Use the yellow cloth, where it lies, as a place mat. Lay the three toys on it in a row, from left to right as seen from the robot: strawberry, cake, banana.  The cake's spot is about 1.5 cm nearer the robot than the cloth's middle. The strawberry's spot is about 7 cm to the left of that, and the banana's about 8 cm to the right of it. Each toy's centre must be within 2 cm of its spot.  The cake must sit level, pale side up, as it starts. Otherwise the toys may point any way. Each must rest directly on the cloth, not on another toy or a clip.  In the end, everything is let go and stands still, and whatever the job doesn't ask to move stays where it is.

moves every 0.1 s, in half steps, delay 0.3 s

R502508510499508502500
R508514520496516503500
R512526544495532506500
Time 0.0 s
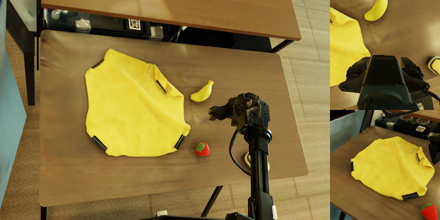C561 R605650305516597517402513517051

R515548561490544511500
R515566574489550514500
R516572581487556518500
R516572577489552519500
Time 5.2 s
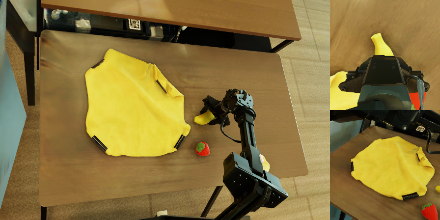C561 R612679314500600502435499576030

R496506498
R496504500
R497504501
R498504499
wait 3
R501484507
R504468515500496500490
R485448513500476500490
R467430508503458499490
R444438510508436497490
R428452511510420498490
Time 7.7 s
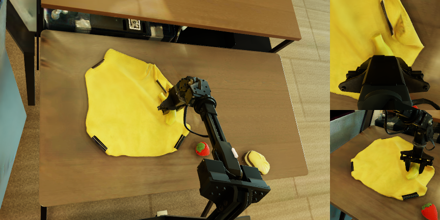C561 R579677316499600497406498465030

R505486504
R504494502
R504494502
R504496502
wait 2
R501500503
R503504508
R503508508
R503512508
R501510507
R502508505
R502506505500500500516
R501506503500500500516
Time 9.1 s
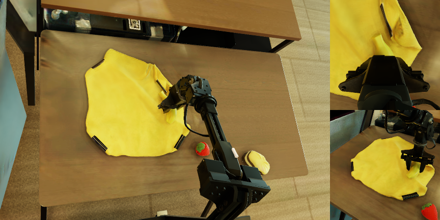C561 R579677317499600499407499464030

R501508503500500500513
R501508503
R502506501
hold
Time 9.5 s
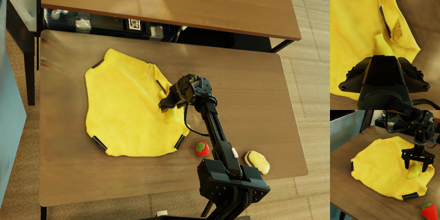C561 R579676318499600500407499464043

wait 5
R500484500
R501466503
R506440501501500498507
R512422495498498499507
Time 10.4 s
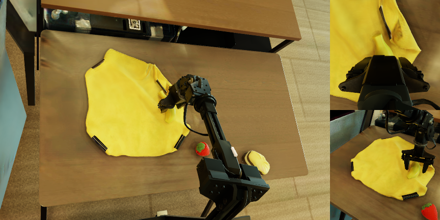C561 R579677318499600500407499464044

R534428485493494496500
R556442476488494492500
R584468461481492489500
R601486453476490486500
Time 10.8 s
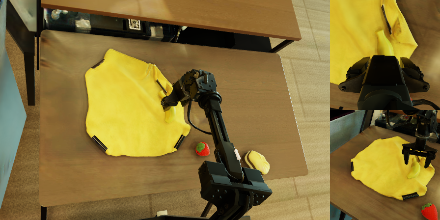C561 R580670317499600495408497462050

R620492445470490483500
R630494439467488482500
R634494434466488479500
R636502431464488478500
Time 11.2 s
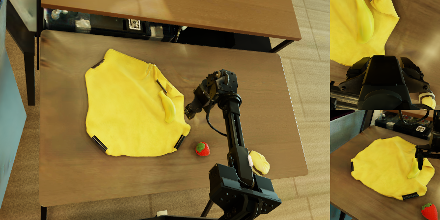C561 R596664310509598482412499452051

R625504434468490480500
R617502437469490481500
R601510444475492483500
R585522453481494484500
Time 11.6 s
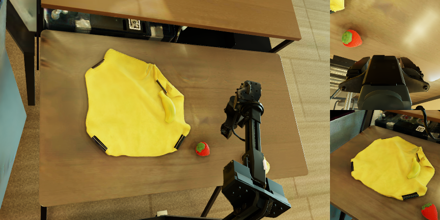C561 R622662299529589464420502440051

R559528466486496489500
R536530476489498495500
R516518486495500497500
R504508493
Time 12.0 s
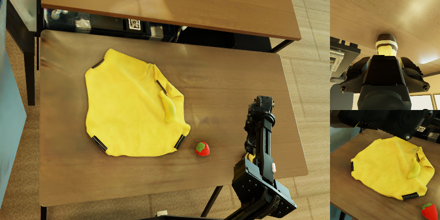C561 R641664290543577453425502434051

R502500496
R502500496
hold
R501502494
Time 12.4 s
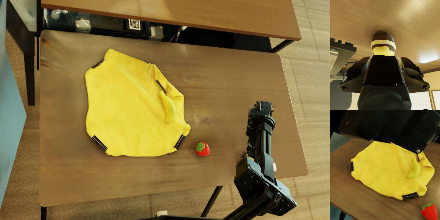C561 R645667289545575451425501433051

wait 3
R501504494
R503506488
R511516478
R516520472
R519522469
